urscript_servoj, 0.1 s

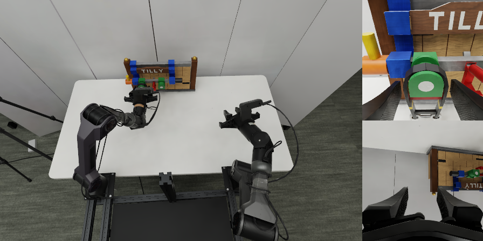R joints -21 36 -21 53 37 -65, 233 -280 239, 85 19 -49, -22 97 0, 46. L joints -38 122 -50 -40 -62 14, 457 123 135, 98 -2 -17, -2 -100 0, 63. Camera -171 -48 936, 47 -2 -88, -5 -100 0
servoj([-0.3695, 0.6318, -0.3658, 0.9307, 0.6403, -1.1429]) # right
rq_move(138) # right
servoj([-0.6581, 2.1272, -0.8671, -0.7005, -1.0838, 0.2436]) # left
rq_move(94) # left

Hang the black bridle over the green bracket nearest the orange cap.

servoj([-0.6896, 2.0918, -0.8109, -0.7243, -1.0991, 0.2419]) # left
rq_move(93) # left
